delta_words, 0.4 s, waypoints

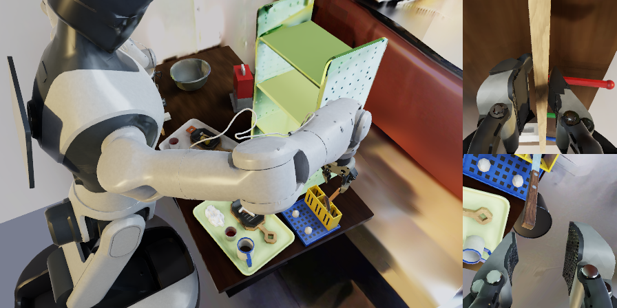R 293 818 589, 14 99 1, 84 -11 -53, 39. L -361 1046 1183, -6 99 13, -90 0 -43, 10. Camera 1077, 0 76 65, 100 0 0

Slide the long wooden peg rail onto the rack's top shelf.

R left 2 tipaway 0 open 1 L up 4 away 1 tipaway 0 close 10
